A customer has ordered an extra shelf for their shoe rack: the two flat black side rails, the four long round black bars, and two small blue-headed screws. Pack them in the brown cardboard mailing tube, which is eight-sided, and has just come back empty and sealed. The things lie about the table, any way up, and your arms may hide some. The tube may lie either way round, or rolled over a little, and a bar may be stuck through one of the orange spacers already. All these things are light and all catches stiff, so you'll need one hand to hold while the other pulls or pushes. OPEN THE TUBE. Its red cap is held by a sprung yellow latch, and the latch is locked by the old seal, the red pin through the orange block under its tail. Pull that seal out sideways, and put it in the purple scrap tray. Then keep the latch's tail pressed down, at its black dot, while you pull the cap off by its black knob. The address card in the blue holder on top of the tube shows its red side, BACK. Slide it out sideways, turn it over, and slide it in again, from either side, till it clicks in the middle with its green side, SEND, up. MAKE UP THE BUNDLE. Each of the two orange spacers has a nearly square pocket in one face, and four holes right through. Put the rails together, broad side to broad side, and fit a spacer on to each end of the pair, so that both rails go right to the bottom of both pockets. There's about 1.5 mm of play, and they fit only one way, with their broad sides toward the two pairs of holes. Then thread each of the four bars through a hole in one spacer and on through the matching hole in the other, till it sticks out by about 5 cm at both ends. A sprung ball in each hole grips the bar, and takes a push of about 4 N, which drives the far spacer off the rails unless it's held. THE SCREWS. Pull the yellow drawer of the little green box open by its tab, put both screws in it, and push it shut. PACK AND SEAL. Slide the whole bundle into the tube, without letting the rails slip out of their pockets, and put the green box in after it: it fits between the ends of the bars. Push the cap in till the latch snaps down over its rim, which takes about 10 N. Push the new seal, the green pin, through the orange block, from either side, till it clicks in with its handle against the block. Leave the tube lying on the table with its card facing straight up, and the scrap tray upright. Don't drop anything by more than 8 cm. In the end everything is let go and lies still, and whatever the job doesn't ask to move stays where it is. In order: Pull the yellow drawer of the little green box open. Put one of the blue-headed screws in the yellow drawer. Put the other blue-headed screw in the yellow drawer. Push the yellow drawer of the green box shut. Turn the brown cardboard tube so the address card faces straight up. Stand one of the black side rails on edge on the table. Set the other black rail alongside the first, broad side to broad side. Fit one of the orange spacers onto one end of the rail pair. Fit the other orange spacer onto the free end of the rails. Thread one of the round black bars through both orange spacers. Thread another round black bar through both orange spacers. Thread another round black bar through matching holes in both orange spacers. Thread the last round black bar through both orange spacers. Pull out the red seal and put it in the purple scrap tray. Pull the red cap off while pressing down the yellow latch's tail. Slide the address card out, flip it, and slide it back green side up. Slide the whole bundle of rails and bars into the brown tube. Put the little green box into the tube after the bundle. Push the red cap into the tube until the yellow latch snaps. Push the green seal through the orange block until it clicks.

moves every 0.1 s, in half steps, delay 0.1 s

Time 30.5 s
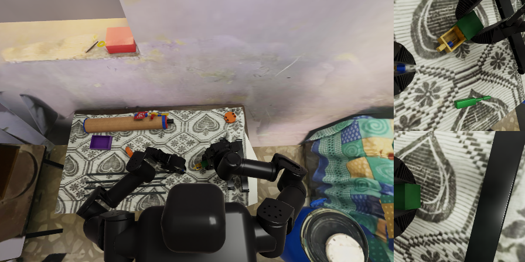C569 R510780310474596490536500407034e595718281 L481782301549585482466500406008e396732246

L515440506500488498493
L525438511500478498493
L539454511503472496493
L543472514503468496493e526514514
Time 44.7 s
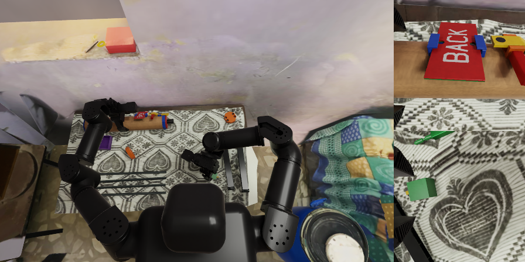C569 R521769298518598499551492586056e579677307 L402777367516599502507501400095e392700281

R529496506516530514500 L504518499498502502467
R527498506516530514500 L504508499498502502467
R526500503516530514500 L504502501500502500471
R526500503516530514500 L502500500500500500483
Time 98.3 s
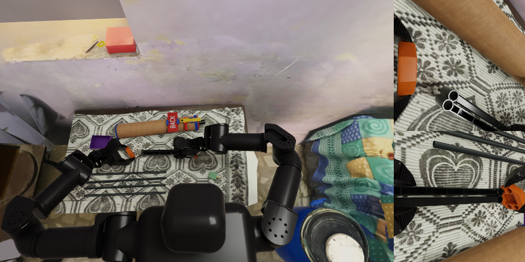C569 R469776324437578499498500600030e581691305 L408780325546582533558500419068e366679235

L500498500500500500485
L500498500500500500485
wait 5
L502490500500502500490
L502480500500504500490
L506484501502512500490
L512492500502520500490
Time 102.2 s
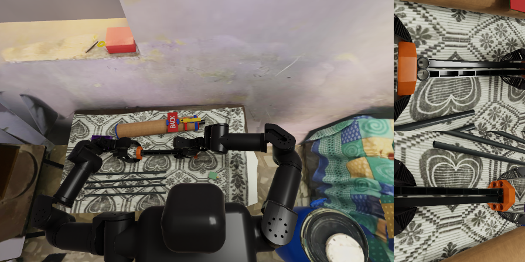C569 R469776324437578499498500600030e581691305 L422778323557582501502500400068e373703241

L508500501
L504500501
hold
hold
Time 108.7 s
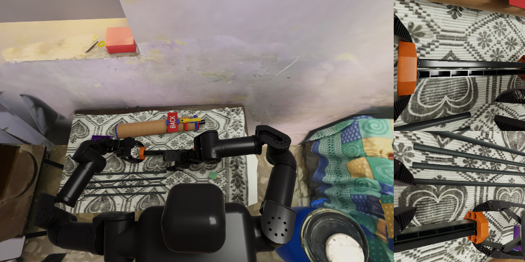C569 R459770304439579498497500600023e575694305 L425779323556583501503500400068e373705241

R485526474
R489522480
R493510493
R494504497
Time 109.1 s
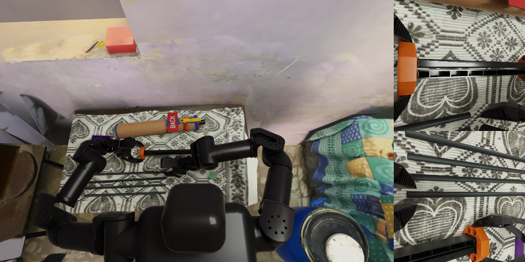C569 R458774300439579498496500600022e573698305 L425779324556583501502500400068e373705241

R496498501
R496498501
R496498499
R496498499
R496498499
R496498499
R496498499
hold
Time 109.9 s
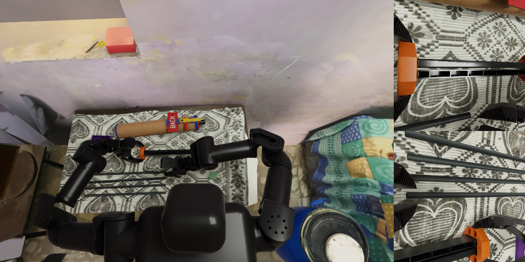C569 R458774300439579498496500600022e573698305 L425779324556583502502500400068e373705241

hold
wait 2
R490514501
R478526499
R475536495
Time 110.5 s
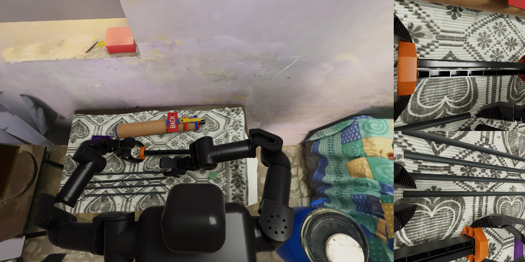C569 R456776300438579498497500600022e571699305 L425779324556583502502500400068e373705241

R475538495
R480532495
R486524496
R494512499500500498479
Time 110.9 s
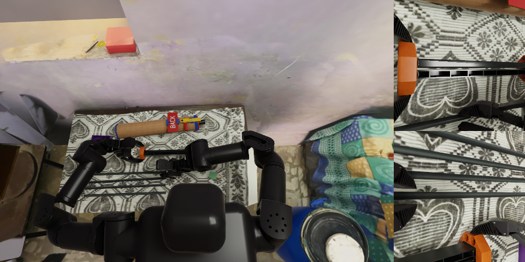C569 R451782300438579498497500600022e566703304 L425779324556583502502500400068e373705241

R500504498500500498479
R502502498500500498486e503508496
R504504501500500498490e503508494
R504504501498500500490
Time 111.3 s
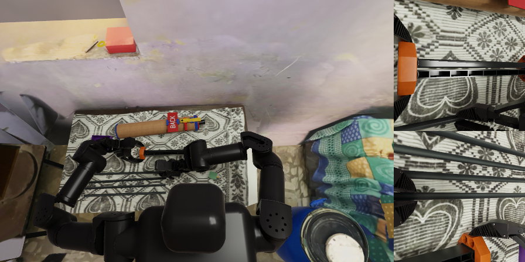C569 R450783300439579499497499600011e565704304 L425779324556583502502500400068e373705241

R504502499498500500490
R504504501
R504504501
R504502501
R504502501
R504504501
R504504501
R504502501
R504502501
R504504501
R504504501
R504502501
R504502501
R504504501
R504504501
R504502501
R504502501
R504504501
R504504501
R504502501
R504502501
R504504501
R504504501
R504502501
R504502501
R504504501
R512478500
R518454500
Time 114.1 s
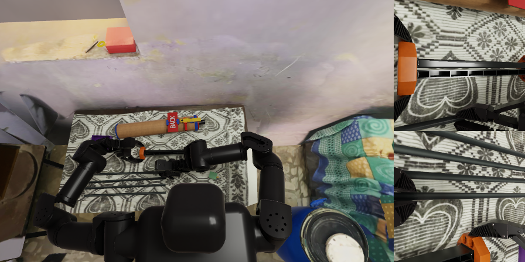C569 R451782298439579497496501600012e567703304 L425779324556583502502500400068e373705241

R539444509
R561450512
R591474512
R604488510e606490464
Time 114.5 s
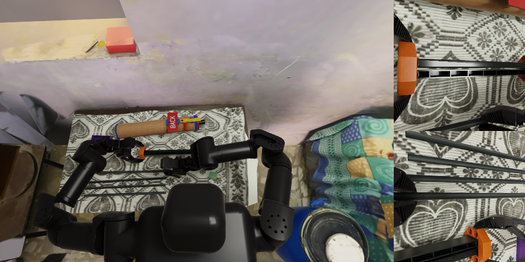C569 R460774300439579498497500600012e576699303 L425779324556583502502500400068e373705241

R614498511e612492450
R610498505
R610496505
R612498505
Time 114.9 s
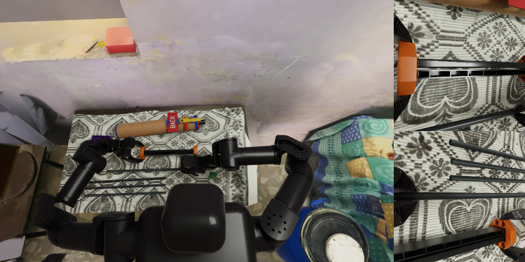C569 R483773302439579498496500600012e597696294 L425779324556583502502500400068e373705241

R614498509
R612498509e584476413
R612498509e575478407
R610498505
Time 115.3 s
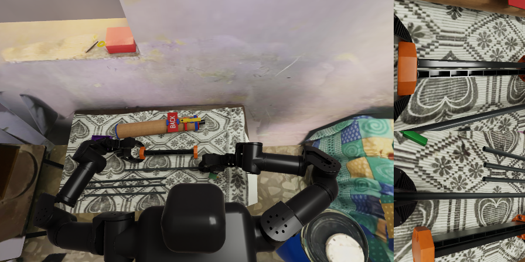C569 R509773304439579497496500600012e616688277 L425779324556583502502500400068e373705241

R612498509
R614502507
R615502512
R615502512
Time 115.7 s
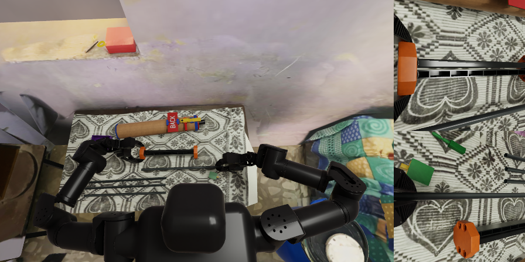C569 R531772306438579497495500600012e626682260 L425779324556583502502500400068e373705241

R615502512
R616502510
R618502510
R618504510
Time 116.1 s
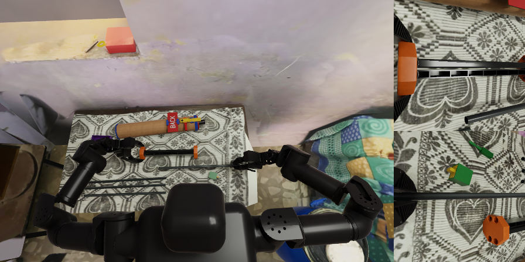C569 R554772308438578497495500600012e630677248 L425779324556583502502500400068e373705241

R618504510500504498490
R618504510
R620502510
R620502510
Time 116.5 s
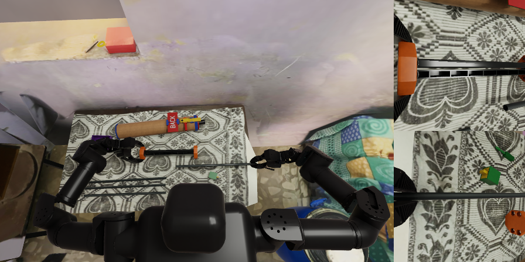C569 R574772310438579498496499600012e630676244 L425779324556583502502500400068e373705241

R620502510
R618504510
R592506519
R573508526
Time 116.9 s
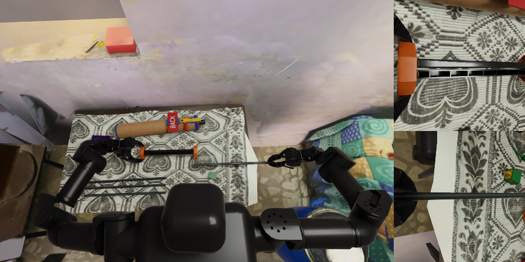C569 R599772313439579499497499600012e630677247 L425779324556583502502500400068e373705241

R544510544
R528512558500498500490
R513512568500494500490
R513516570e469558564
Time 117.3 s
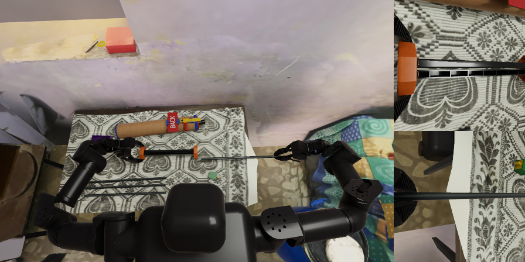C569 R604774324438579497495500600012e626684257 L425779324556583502502500400068e373705241

R508512562500498500490e469556550
R503510553
R494508544
R485506536
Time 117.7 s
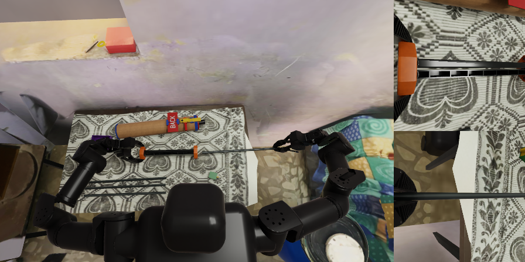C569 R604777334438579496493500600012e621692267 L425779324556583502502500400068e373705241

R484504528
R484502526
R492500515
R497496508
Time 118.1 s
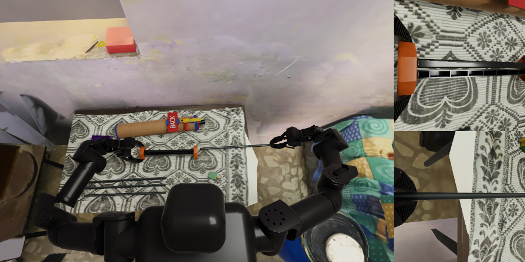C569 R601779338438578496493500600012e618694271 L425779324556583502502500400068e373705241

R502496502
R502496502
R502496502
R502496502
R502496502
R502496502
R502496502
R502496502
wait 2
